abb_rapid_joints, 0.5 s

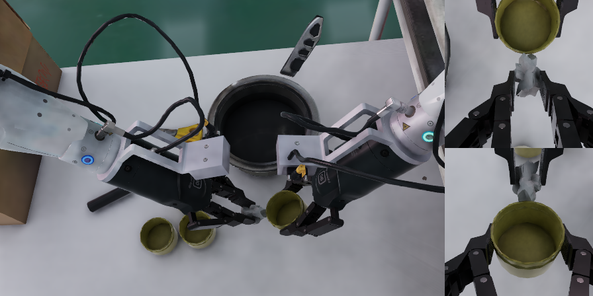R joints 108 -68 -127 56 -28 -47 -2, 336 3 94, -15 57 -81, 99 6 -13, 61. L joints -84 48 84 -54 58 61 0, 334 65 100, -6 -66 -75, -99 -6 13, 24. Camera 149 -2 701, 44 17 -88, 8 -99 -15
T_ROB_R: MoveAbsJ [107.9,-68.2,-127.3,55.9,-27.5,-47.3,-1.8], vmax, fine, tool0;
T_ROB_R: g_MoveTo 60.6;
T_ROB_L: MoveAbsJ [-84.5,48.1,83.7,-54.1,57.7,61.3,0.3], vmax, fine, tool0;
T_ROB_L: g_MoveTo 24.0;

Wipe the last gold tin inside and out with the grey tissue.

T_ROB_R: g_MoveTo 49.6;
T_ROB_L: MoveAbsJ [-83.6,48.2,81.5,-54.2,59.9,62.2,-0.5], vmax, fine, tool0;
T_ROB_L: g_MoveTo 17.0;
